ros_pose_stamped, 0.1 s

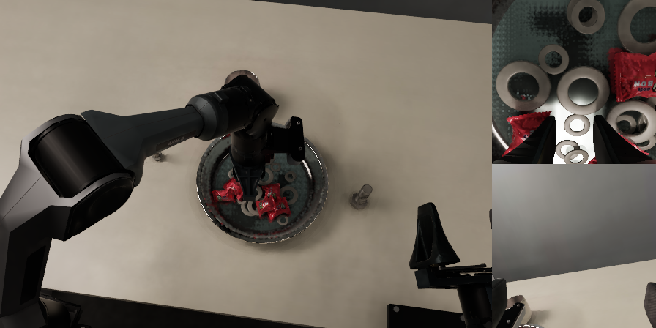R 180 -257 249, 98 20 4, 20 -93 -31, 100. L 308 18 15, -1 0 -100, -99 -14 1, 27. Camera -13 -19 741, 42 6 -91, 13 -99 0
right_pose: {position: {x: 0.1803, y: -0.2572, z: 0.2487}, orientation: {x: -0.691, y: 0.038, z: -0.698, w: 0.184}}
right_gripper: {position: 0.0998}
left_pose: {position: {x: 0.3084, y: 0.0176, z: 0.0152}, orientation: {x: 0.754, y: -0.657, z: -0.004, w: 0.001}}
left_gripper: {position: 0.0272}

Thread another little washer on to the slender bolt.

right_pose: {position: {x: 0.1803, y: -0.2572, z: 0.2490}, orientation: {x: -0.691, y: 0.038, z: -0.698, w: 0.184}}
left_pose: {position: {x: 0.3065, y: 0.0176, z: 0.0104}, orientation: {x: 0.752, y: -0.659, z: -0.003, w: 0.001}}
left_gripper: {position: 0.0262}
